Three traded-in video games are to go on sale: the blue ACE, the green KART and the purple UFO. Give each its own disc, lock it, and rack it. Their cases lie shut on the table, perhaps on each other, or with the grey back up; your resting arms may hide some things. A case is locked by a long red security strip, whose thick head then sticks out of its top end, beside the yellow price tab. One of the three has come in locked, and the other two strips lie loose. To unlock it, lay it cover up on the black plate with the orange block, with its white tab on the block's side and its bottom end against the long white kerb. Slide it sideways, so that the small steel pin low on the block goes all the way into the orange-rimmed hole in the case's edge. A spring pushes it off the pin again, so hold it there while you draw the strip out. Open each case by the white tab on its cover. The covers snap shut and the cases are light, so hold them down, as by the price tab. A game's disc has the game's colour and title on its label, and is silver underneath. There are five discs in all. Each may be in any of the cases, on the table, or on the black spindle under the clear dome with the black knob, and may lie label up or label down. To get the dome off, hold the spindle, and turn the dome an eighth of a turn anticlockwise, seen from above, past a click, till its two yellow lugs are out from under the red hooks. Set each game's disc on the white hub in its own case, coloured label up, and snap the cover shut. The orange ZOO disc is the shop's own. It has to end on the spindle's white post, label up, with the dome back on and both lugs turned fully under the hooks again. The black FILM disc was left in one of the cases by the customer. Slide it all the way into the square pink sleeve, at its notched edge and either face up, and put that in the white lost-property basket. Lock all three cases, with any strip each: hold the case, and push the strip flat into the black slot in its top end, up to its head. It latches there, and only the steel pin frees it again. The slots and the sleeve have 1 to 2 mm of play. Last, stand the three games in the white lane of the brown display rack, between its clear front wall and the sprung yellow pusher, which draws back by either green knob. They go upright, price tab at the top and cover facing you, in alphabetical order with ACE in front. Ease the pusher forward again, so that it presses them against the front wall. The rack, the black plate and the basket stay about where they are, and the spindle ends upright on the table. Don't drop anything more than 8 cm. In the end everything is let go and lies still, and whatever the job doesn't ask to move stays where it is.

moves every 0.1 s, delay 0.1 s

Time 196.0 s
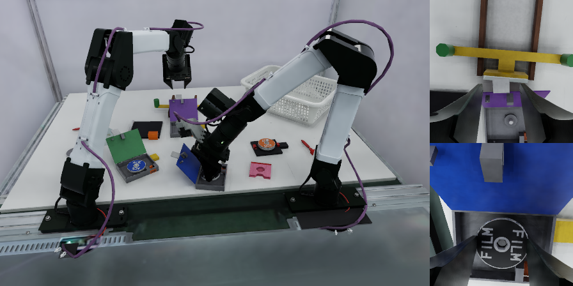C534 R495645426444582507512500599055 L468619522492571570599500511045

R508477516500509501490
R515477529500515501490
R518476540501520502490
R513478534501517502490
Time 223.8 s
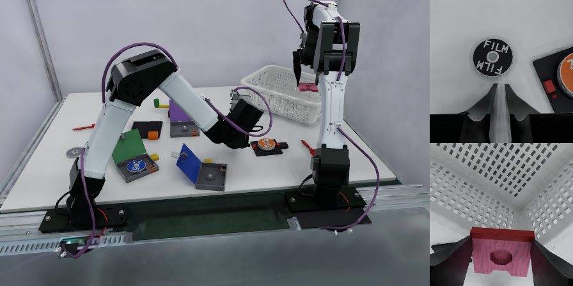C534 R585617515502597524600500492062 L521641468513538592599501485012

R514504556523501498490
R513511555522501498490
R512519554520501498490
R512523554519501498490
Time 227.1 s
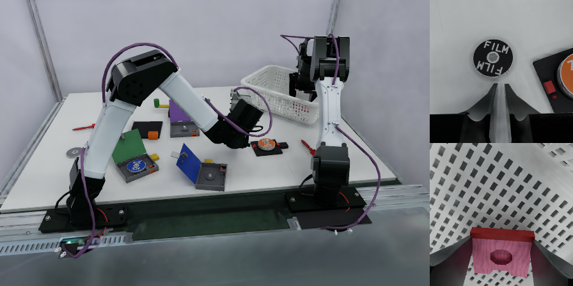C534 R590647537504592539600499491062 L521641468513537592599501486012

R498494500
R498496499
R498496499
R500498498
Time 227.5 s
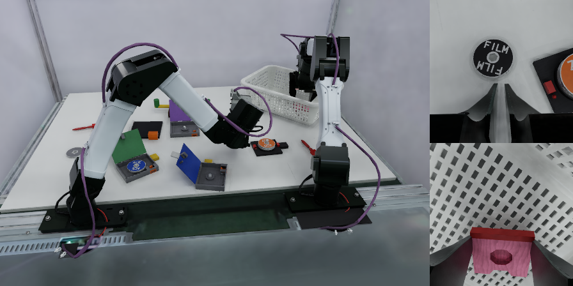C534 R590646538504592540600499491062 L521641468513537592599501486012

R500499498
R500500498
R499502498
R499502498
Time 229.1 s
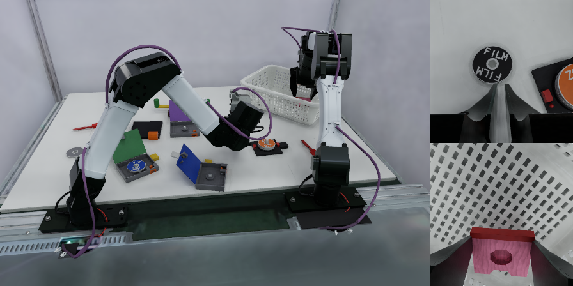C534 R590638534504593538600499491062 L522640470510531594599497490012

R498463484498500500490 L493508496504497501500
R498473485497500500490 L493508497503497502500
R498469484497500500490 L492510496501499503500
R498466481497500500490 L492510496500499504500
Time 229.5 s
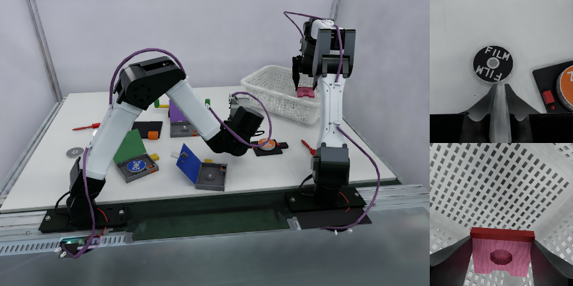C534 R589627531504592538600499491062 L521641469508528596600496493012

R498471483497500500490 L493508496500500503500
R493469484500500500490 L494508496500500503500
R487468484502499500490 L494507496499500503500
R479473478501500500490 L494508496499500504500
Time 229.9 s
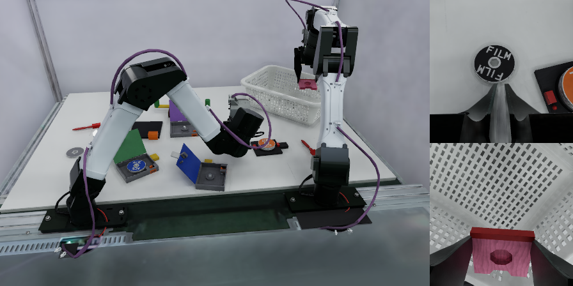C534 R589617528504592539600499491062 L521642469507527596600496494012

R471478472500501501490 L494508496499501504500
R472490471498502501490 L494508496499501504500
R471501473496503501490 L494507496499501504500
R471509476496504500490 L497504497
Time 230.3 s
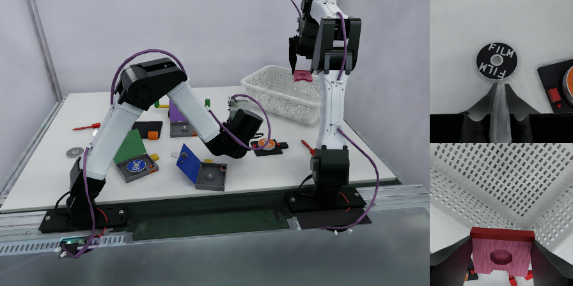C534 R579606520502591542600501493062 L520643469507527596600498493012

R469513477496504500490
R465515479497504500490
R463513483500503500490
R464513486501504500490
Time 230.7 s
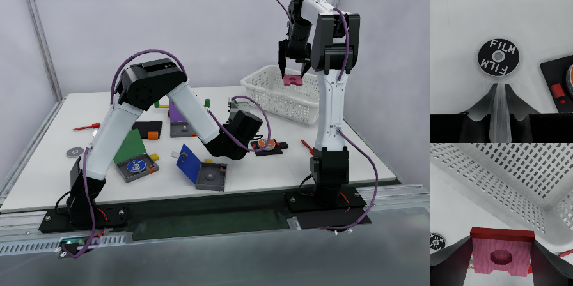C534 R568607512501593538600501493062 L520644468507528596600500493012

R464517488501504500490
R464520491500504499490
R464523491500504499490
R464526492500504499490
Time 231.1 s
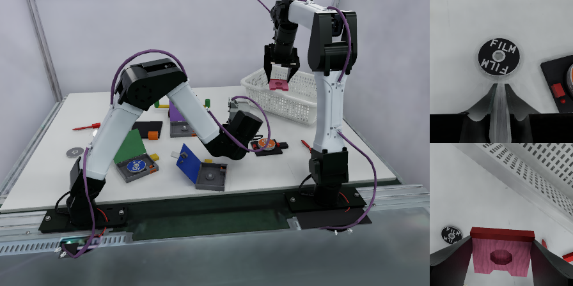C534 R555610506500593537600502494062 L519644468507528596600500493012

R465528492501504499490
R466527493501504500490
R466529495502504500490
R466530497502504500490
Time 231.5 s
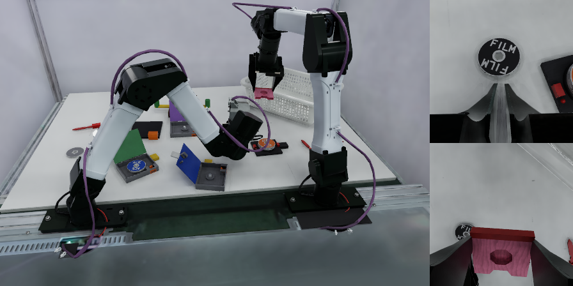C534 R542616502500593536600502495062 L519644468507528596600500493012

R466533497502504499490
R468537499502503499490
R470544500501503498490
R472550500500503498490
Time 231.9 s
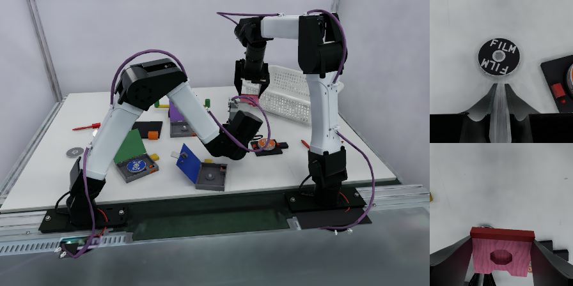C534 R530621499498592538600504496062 L519644468507528596600500493012

R482545502499503497490
R487548502498503496490
R492547502498502496490
R493547501497502496490
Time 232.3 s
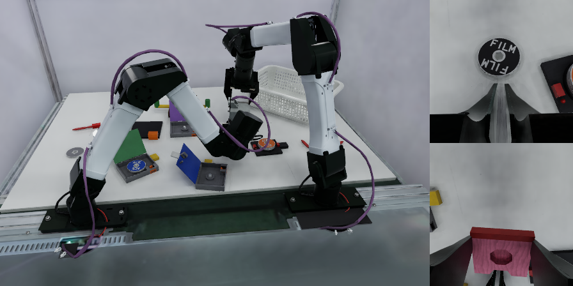C534 R523628498497592539600505496062 L519644468507528596600500493012

R495547499497502495490
R496542499497501495490
R499539499497501495490
R502536500497502495490
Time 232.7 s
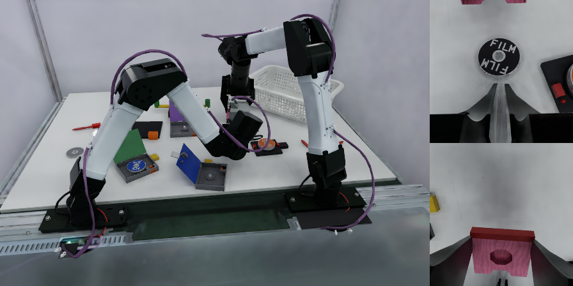C534 R520634498497592538600505497062 L519644468507528596600500493012

R504536500497502495490
R505537498497502495490
R505537497497502495490
R504537497496502495490
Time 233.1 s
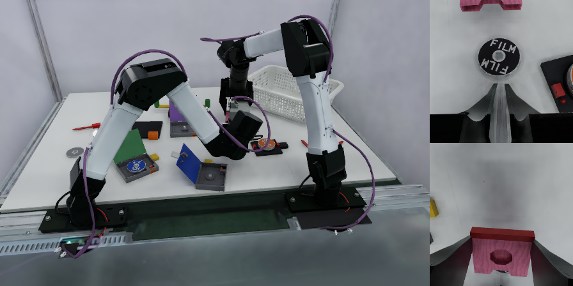C534 R520637499497592538600505497062 L519644468507528596600500493012

R504534498497502495490
R504531498497501495490
R505528497497501495490
R505526497497501495490
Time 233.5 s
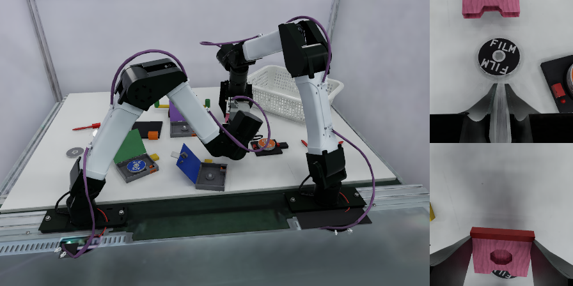C534 R519639499497592538600504496062 L519644468507528596600500493012

R506527496497501495490
R506527496497501495490
R506524496497501496490
R504515497498501497490
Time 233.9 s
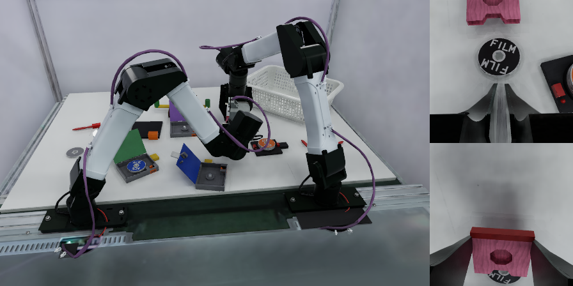C534 R520643498500593537600502496062 L519644468507528596600500493012

R501504500
R499497502
R499497501
R500497500
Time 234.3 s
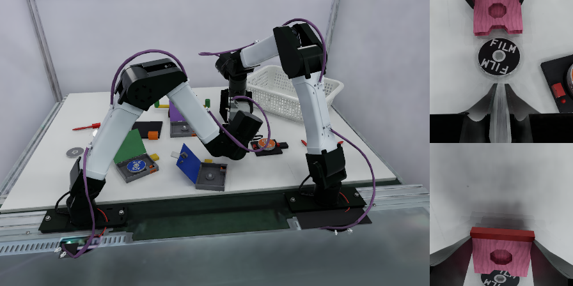C534 R521646498502593536600500495062 L519644468507528596600500493012

R500498500
R500498500
R500498500
R500498500
R500498500
R500498500
R500498500
R500498500
hold
R500501501 L500502502
R500503502 L500505503500499499500
R500504503 L500506503
R501507503 L500508505
R501510503501500500490 L499511506
R501511502 L499511506
R501511501 L500509506
R501509501 L501505505
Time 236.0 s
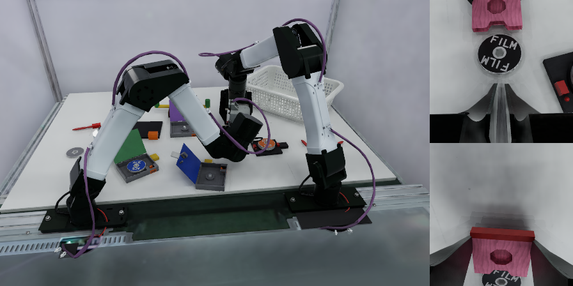C534 R520647498501593537600501495062 L519646468507528596600501493012

R501507501 L501503505
R501507500 L501503505
R501507500 L501504505
R501507500 L501504504
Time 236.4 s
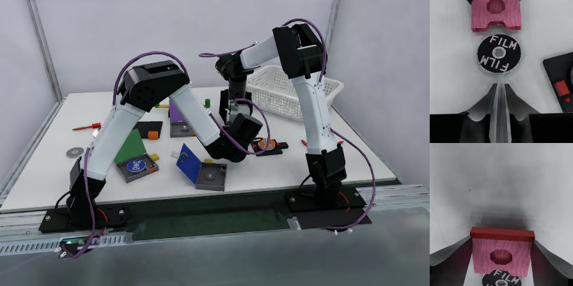C534 R520647499501593537600501495062 L519646468507528596600500493012

R502506500 L501502503
R501506499 L502499501
R501504499 L503498500
R501502499 L502499500
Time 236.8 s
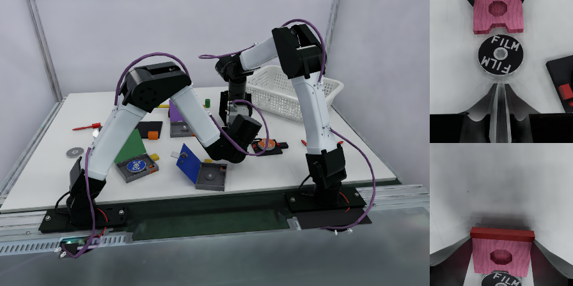C534 R520649499501593537600501495062 L519647469506528596600500494012

L502499500
hold
hold
hold
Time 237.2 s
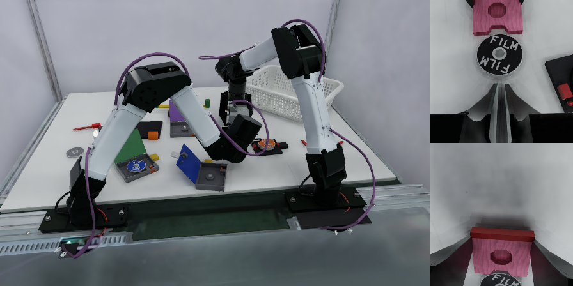C534 R520649499501593537600500495062 L519647469507528596600499493012

hold
R500500500
R500501501
R500502500 L501499504
R500502500 L502499507500501500500
R500502500 L502499512
R500502500 L501500515
R500502500 L500501515
R500502500 L500501513
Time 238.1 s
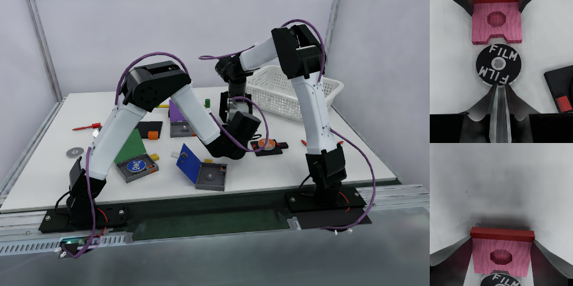C534 R520649499501593537600500495062 L520646473507528596600498493012

R500502500 L501501511
R501502500 L501501507
L501502506
L500503507500500502500
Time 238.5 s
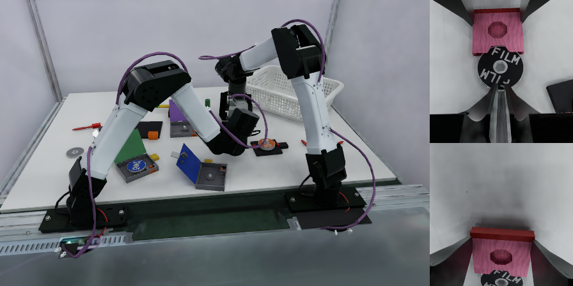C534 R520649499501593537600500496062 L520646476507528596600498493012

L500502509
L500502509
L499503506
L500503502
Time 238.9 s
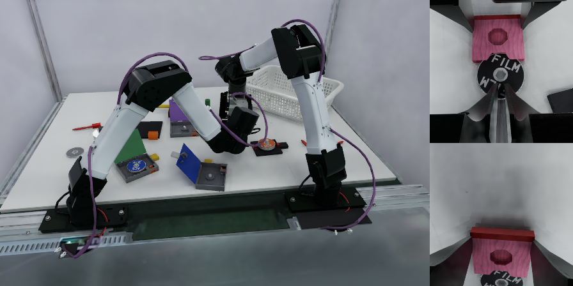C534 R520649499501593537600500496062 L520646479506528596600498494012

L500503500
L500503500
L499503500
L500503500
L500503500
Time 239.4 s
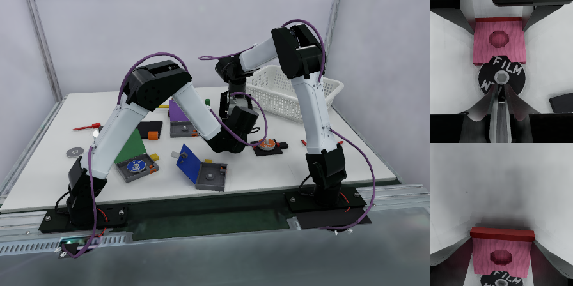C534 R520649499501593537600500496062 L520646479506528596600498494012

L500503500
L500503499
L499503499
L499503499
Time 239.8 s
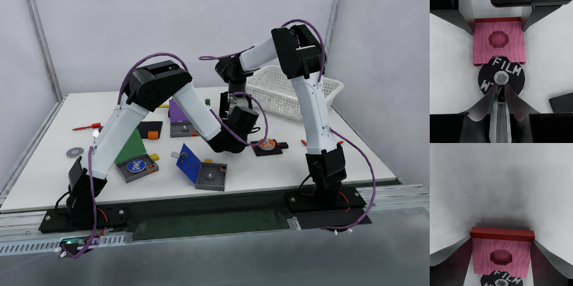C534 R520649499501593537600500496062 L520646479506527596600499494012

L499503499
L499502499
L498501497
L497500496497500502500
L497500489494500502500
L496501483490500503500
L497499479490500502500
L498497476492501502500
L500497479494501501500
